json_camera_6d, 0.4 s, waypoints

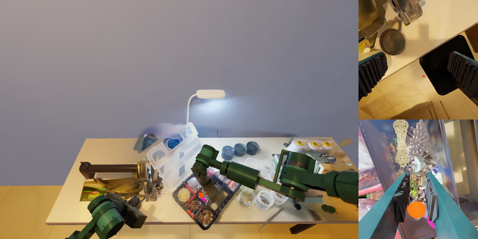R 142 349 840, 23 59 77, 48 62 -62, 19. L -182 391 717, 14 53 84, 86 36 -37, 80. Base. Camera 899, -1 -71 -71
{"right": {"position": [0.142, 0.349, 0.840], "rotation": [0.845, -0.517, 0.138, 0.482, 0.622, -0.617], "gripper": 0.019}, "left": {"position": [-0.182, 0.391, 0.717], "rotation": [0.496, -0.767, 0.407, 0.858, 0.358, -0.369], "gripper": 0.080}, "base": [0.000, 0.000, 0.000]}

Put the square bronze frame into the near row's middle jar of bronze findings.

{"right": {"position": [0.143, 0.348, 0.838], "rotation": [0.846, -0.515, 0.137, 0.480, 0.624, -0.617], "gripper": 0.016}, "left": {"position": [-0.182, 0.391, 0.717], "rotation": [0.494, -0.768, 0.408, 0.859, 0.357, -0.367], "gripper": 0.080}, "base": [0.000, 0.000, 0.000]}
